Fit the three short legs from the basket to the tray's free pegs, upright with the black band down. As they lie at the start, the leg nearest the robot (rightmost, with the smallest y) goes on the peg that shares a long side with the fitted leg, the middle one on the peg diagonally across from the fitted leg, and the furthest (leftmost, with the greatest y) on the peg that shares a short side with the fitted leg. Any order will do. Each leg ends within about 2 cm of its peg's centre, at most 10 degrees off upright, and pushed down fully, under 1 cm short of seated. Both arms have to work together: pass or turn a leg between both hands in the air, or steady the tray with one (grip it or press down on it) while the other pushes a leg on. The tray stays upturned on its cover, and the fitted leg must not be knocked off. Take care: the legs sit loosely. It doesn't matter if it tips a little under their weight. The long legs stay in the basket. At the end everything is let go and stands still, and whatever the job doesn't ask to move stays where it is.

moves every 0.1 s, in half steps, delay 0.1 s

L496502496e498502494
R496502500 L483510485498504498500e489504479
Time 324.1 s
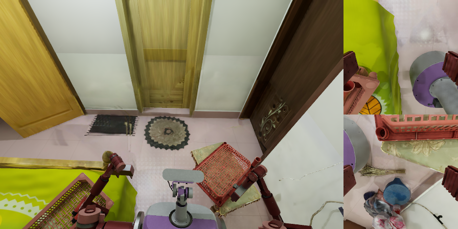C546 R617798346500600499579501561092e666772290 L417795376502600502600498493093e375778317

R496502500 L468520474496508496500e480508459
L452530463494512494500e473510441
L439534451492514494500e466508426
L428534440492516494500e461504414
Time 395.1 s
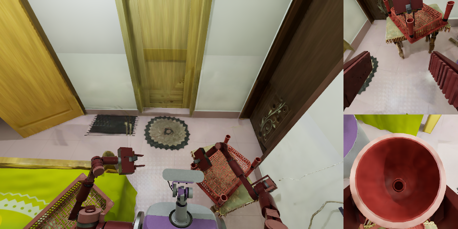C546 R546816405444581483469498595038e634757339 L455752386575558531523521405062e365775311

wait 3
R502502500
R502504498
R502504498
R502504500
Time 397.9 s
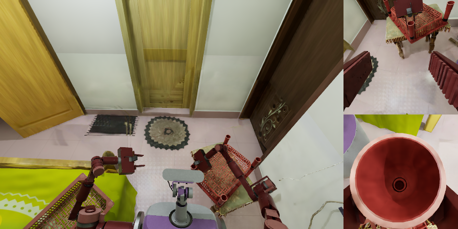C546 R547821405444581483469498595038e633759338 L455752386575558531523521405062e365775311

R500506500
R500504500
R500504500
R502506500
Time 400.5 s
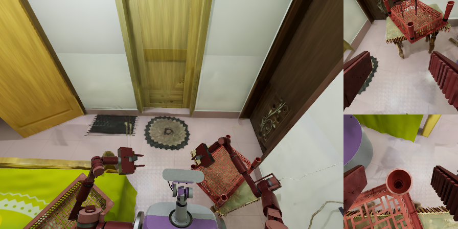C546 R548800405443581484469497595068e637752341 L455752386575558531523521405062e365775311

hold
hold
hold
hold
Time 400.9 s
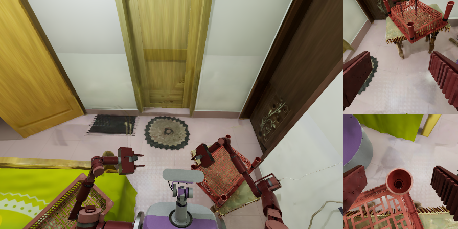C546 R548800405444581484469498595068e637753341 L455752386575558531523521405062e365775311

hold
hold
hold
hold
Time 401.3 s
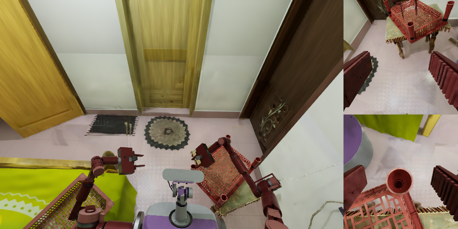C546 R548800405444581484469498595068e637753341 L455752386575558531523521405062e365775311

hold
hold
hold
hold
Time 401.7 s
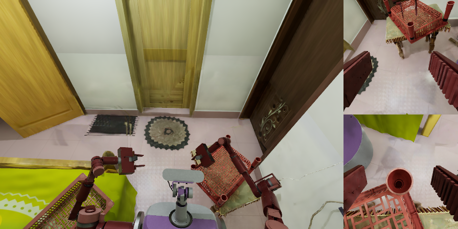C546 R548800405444581484469498595068e637753341 L455752386575558531523521405062e365775311

done
